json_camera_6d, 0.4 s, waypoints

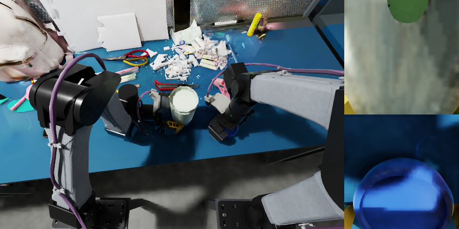R 190 39 594, 2 44 90, 77 -58 27, 92. L 30 -1 581, 100 5 3, -3 90 -44, 76. Camera 572, -1 -42 -91
{"right": {"position": [0.190, 0.039, 0.594], "rotation": [-0.640, -0.685, 0.348, 0.768, -0.581, 0.270], "gripper": 0.092}, "left": {"position": [0.030, -0.001, 0.581], "rotation": [0.051, -0.438, -0.898, -0.033, 0.897, -0.440], "gripper": 0.076}}

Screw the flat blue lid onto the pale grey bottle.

{"right": {"position": [0.188, 0.039, 0.593], "rotation": [-0.649, -0.684, 0.331, 0.760, -0.587, 0.278], "gripper": 0.052}, "left": {"position": [0.030, -0.002, 0.581], "rotation": [0.051, -0.438, -0.897, -0.030, 0.898, -0.440], "gripper": 0.036}}
